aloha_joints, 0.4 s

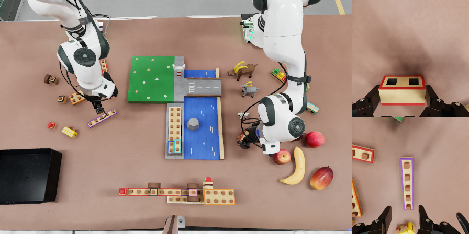R joints 62 7 -38 -135 -18 141 -81, 485 -353 131, 13 -22 -97, 86 51 0, 46. L joints -41 43 32 -100 -45 124 -38, 601 355 15, -15 -22 -96, 81 -59 1, 73. Camera 855 34 1047, -33 -1 -94, 0 100 -2
[-0.708, 0.756, 0.559, -1.751, -0.784, 2.166, -0.659, 0.82, 1.078, 0.131, -0.656, -2.351, -0.317, 2.462, -1.415, 0.52]

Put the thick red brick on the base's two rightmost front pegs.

[-0.706, 0.757, 0.558, -1.749, -0.784, 2.164, -0.659, 0.27, 1.078, 0.131, -0.656, -2.351, -0.317, 2.462, -1.416, 0.52]
